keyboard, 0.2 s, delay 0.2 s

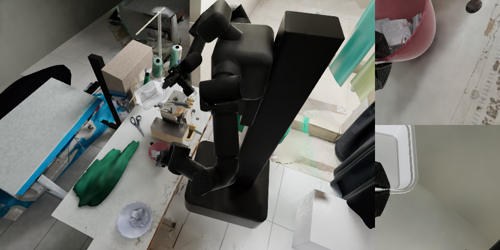R -109 676 724, -28 -39 -88, 71 -70 8, 2. L -174 1144 592, -42 86 30, -11 27 -95, 4. Camera 1197, 0 80 60, 100 0 0

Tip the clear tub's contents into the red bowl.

R> f27 w13 i6 x2 L> x4
